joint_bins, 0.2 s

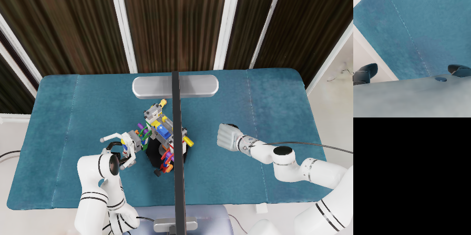R joints 46 -31 37 -123 -141 -12 18, 392 -250 257, 13 -49 -86, 47 79 -38, 103, tips -15 69 143, -23 160 147, -24 69 86, -40 74 74, -55 78 62. L joints -91 -100 16 -118 154 -113 121, 415 175 196, 65 -67 -36, 72 69 0, 44, tips -12 90 127, 3 129 151, 10 72 83, 28 75 80, 45 79 71. Camera -43 0 1238, 49 -2 -87, -6 -100 -1

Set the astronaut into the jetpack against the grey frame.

128 128 128 128 128 128 128 255 128 128 128 128 128 128 128 128 128 128 128 128 128 128 128 120 109 126 144 122 130 122 0 128 128 128 128 128 128 128 128 128 128 128 128 128 128 128
